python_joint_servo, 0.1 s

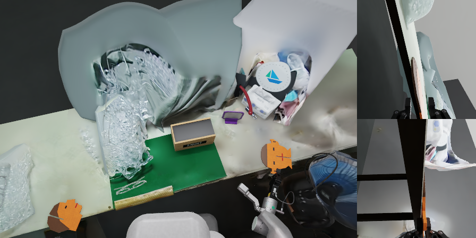R joints -24 44 -31 -83 -14 30 -62, 332 -473 1, 90 -44 -1, 0 -1 100, 3. L joints 64 20 -18 -78 -111 8 -67, 108 479 8, 99 15 -3, 5 -17 98, 27. Camera 73 -12 1133, 44 -2 -90, -6 -100 -1
right.servo_j([-0.414, 0.777, -0.546, -1.443, -0.246, 0.519, -1.074])
right.gripper.move(0.003)
left.servo_j([1.118, 0.347, -0.316, -1.368, -1.941, 0.145, -1.167])
left.gripper.move(0.027)

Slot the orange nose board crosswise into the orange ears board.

right.gripper.move(0.000)
left.servo_j([1.089, 0.272, -0.318, -1.374, -1.951, 0.247, -1.155])
left.gripper.move(0.026)
